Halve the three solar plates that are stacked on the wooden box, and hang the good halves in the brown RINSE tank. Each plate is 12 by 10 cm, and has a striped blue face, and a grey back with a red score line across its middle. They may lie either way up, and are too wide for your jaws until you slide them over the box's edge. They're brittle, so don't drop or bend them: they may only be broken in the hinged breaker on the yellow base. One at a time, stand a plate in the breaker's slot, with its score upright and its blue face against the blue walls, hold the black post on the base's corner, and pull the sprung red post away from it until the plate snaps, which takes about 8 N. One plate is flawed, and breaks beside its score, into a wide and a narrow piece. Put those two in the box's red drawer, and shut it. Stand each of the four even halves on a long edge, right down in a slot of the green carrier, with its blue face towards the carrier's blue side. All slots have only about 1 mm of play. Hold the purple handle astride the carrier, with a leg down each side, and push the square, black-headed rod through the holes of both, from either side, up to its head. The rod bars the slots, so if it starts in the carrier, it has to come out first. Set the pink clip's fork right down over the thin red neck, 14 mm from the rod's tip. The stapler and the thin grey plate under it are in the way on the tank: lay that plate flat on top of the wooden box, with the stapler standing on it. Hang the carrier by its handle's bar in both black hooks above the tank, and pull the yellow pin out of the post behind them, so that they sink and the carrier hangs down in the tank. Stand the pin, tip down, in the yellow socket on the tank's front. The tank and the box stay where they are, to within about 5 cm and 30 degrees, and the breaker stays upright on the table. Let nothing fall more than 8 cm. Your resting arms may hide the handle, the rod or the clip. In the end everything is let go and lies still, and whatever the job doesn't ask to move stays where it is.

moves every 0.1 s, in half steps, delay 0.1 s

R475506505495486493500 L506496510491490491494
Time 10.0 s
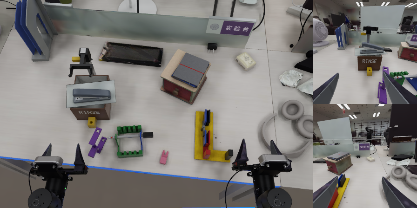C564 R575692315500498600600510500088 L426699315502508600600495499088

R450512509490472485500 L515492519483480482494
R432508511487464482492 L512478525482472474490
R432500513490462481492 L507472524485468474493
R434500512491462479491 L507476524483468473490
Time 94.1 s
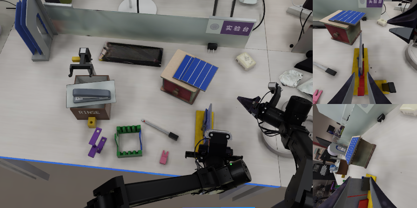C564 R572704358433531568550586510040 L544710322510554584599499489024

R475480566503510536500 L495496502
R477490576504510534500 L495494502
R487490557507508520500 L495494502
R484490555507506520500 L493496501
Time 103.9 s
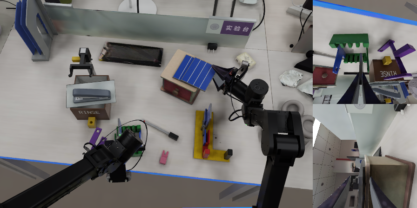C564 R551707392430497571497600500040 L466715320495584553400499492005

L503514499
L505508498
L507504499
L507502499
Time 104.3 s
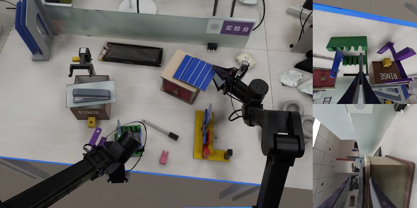C564 R551707392430497571497600500040 L466717320495585553400499493005

L505502498
L505502498
L505504498
L507504499
L507502499
L507502499
L507502499
L507502499
L507502499
L507502499
L504502500
hold
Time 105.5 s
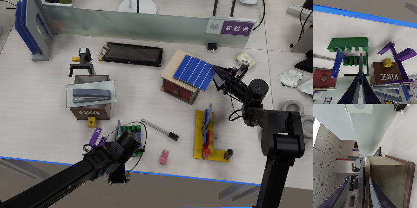C564 R551707392430497571497600500040 L466717319496585552400499493005

hold
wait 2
L502502496503500499496
L501504494507498499496
L498506495507496499496
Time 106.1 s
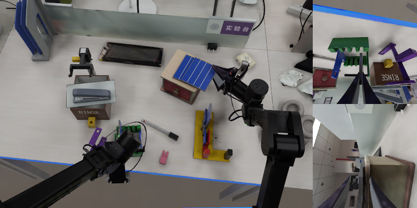C564 R551707392430497571497600500040 L466717319497585552400500494005

L498504499505496498496
hold
hold
hold
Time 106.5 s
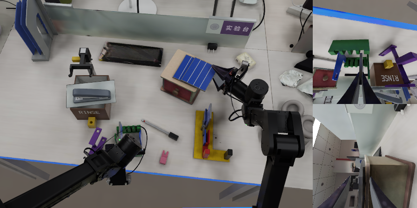C564 R551707392430497571497600500040 L467719318497584554400500494005

hold
hold
hold
hold
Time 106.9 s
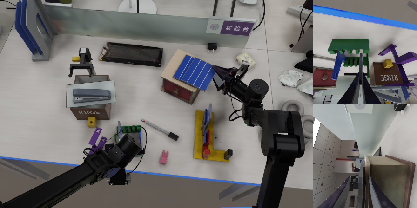C564 R551707392430497571497600500040 L466718319496583555400501493005

hold
L500510500
L500518500
L500522500
L501522503
L501518503
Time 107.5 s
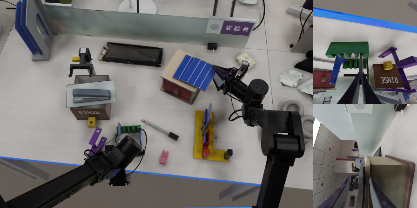C564 R551707392430497571497600500040 L466721318496583555400501492005

L502518501
L500518500
L499518502
L501516503
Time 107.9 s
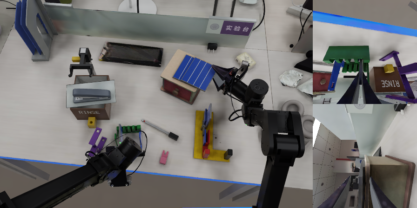C564 R551707392430497571497600500040 L466724319497583555400501492005

L501512503
L502508501
L500504500
hold
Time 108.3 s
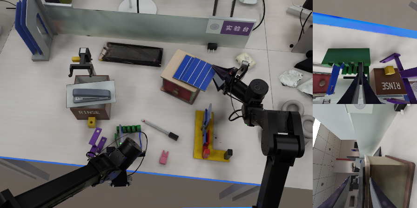C564 R551707392430497571497600500040 L466726319497583556400501492005

hold
hold
L500502500499502502514
L500502500497502501507
hold
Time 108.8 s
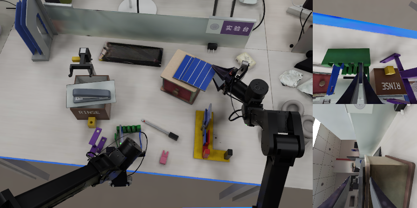C564 R551707392430497571497600500040 L466726319497583556400501492011

hold
hold
hold
hold
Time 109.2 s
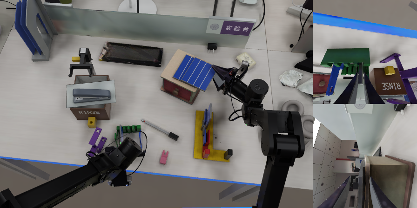C564 R551707392430497571497600500040 L466726319497583555400501493012

L501472498
L501444498
L511424501501494489500
L518422501499486481500
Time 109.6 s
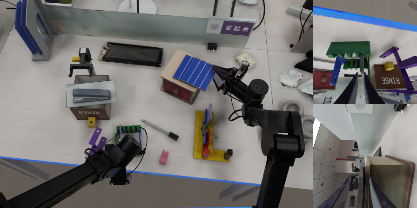C564 R551707392430497571497600500040 L467719319497583555400502493012

L527446501497478471505
L534472500498476467505
L538494502496474466500
L542498507498474462500
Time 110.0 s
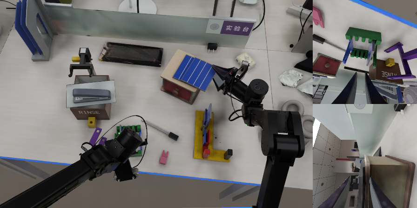C564 R551707392430497571497600500040 L472710320504584555404518480016

L543498510500472462500
L545498509500474462500
L544502508499474461500
L544500508499474461500
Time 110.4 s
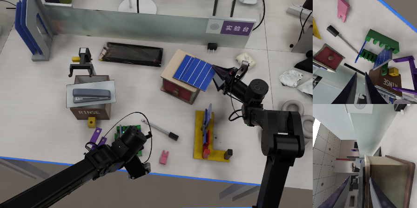C564 R551707392430497571497600500040 L479710322513582556414538466017

L545498509499472461500
L545498509499472461500
L543500510500474459500
L544498510500474459500
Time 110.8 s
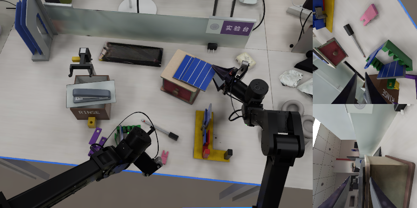C564 R551707392430497571497600500040 L486711323522578558431555453017

L546496511500474459500
L546496511500474459500
L543496510500472459500
L543494510500472459500
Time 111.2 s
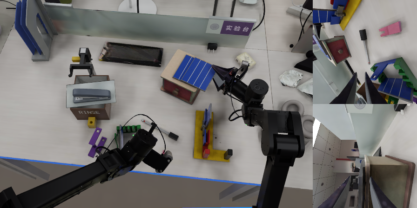C564 R551707392430497571497600500040 L494711325530572562453568443017

L543494512500472459500
L542494514500472459500
L541492513500472459500
L542492511500472459500
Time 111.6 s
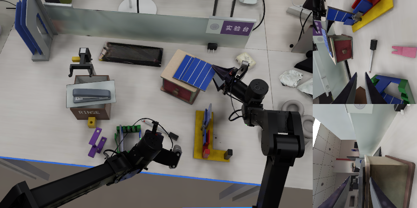C564 R551707392430497571497600500040 L502712326535566567479575437017

L541492513500472459500
L541492513500472459500
L541490513502472458500
L541486513502472458500
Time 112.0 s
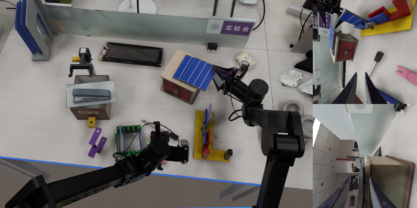C564 R551707392430497571497600500040 L509713328537558572506576435017

L542484514501472457500
L541484513502472455500
L541486513502472455500
L541484513501472457500
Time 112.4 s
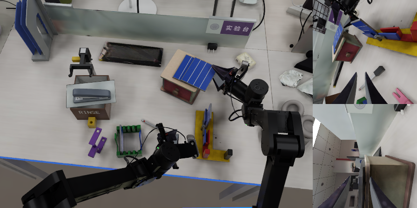C564 R551707392430497571497600500040 L516713330537550578533572439017

L540482515501472457500
L539484512501472457500
L537488511501472457500
L537488511501472457500
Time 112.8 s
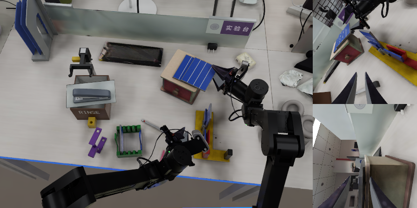C564 R551707392430497571497600500040 L524713332534542584557562446017

L535486510502472455505
L535486510502472455505
L535486510501472457500
L535488510501472457500
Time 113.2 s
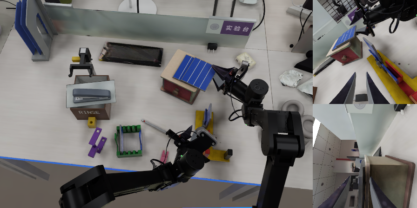C564 R551707392430497571497600500040 L531713333529534589578546457021

L533488511501472457500
L532492508501472457500
L529490509499474461500
L524492506498478467500
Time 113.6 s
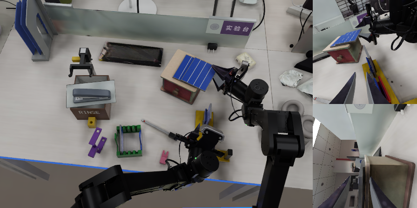C564 R551707392430497571497600500040 L539712335522528593592526471021

L518494505499480472500
L508496502501486482500
L506496501501490485500
L510494503501490485500
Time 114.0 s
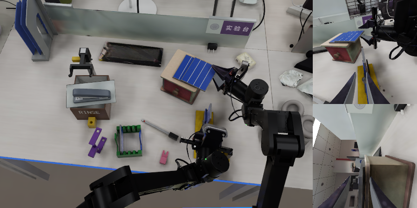C564 R551707392430497571497600500040 L542712336516526595597513480021

L512494502501488482500
L512494500501488482500
L511496501501488482500
L506494501500490488500
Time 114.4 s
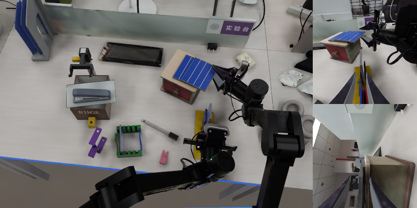C564 R551707392430497571497600500040 L545712337513525596599504486021

L500496500501494494500
L496494498
L498494499
L498496499
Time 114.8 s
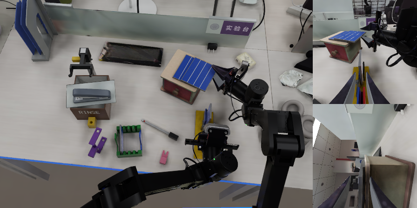C564 R551707392430497571497600500040 L546712337511525596599502488021

L498494499
L498494499
L498494499
L498494499
L498494499
L499496497
hold
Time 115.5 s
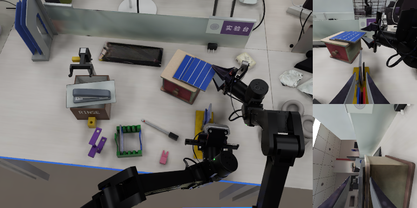C564 R551707392430497571497600500040 L546712337511524596599501489021

hold
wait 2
L498502520
L500506538
L505510546
